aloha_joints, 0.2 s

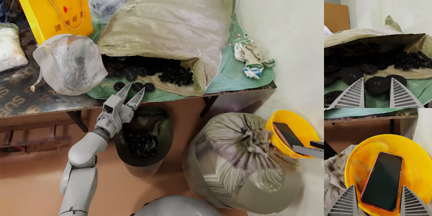R joints -83 -65 37 -112 76 -66 4, 446 -428 67, 51 20 -84, 15 -98 -15, 85. L joints 28 16 11 -44 -15 -16 -31, 752 165 22, 86 -48 -19, -49 -87 -1, 47. Camera 340 158 601, 47 -14 -87, -10 -99 10
[0.487, 0.283, 0.200, -0.762, -0.257, -0.284, -0.545, 0.39, -1.454, -1.139, 0.641, -1.959, 1.332, -1.158, 0.069, 0.71]

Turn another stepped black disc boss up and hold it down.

[0.567, 0.323, 0.179, -0.989, -0.277, -0.140, -0.515, 0.28, -1.570, -1.045, 0.738, -2.065, 1.280, -1.073, 0.051, 0.74]
